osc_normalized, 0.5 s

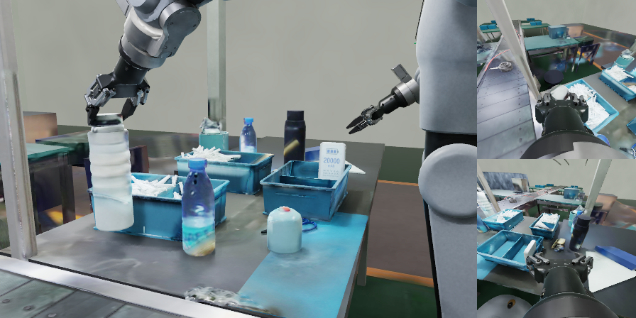R 299 -349 170, 79 19 -58, 25 -97 3, 102. L 619 385 265, 69 -29 -66, -38 -92 0, 62. Camera 52 1022 352, 41 -89 -20, -91 -41 0

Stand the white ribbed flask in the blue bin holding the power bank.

[0.000, 0.000, 0.000, 0.000, 0.000, 0.000, -1.00, -0.172, -0.286, 0.359, -0.002, -0.002, -0.182, 0.59]
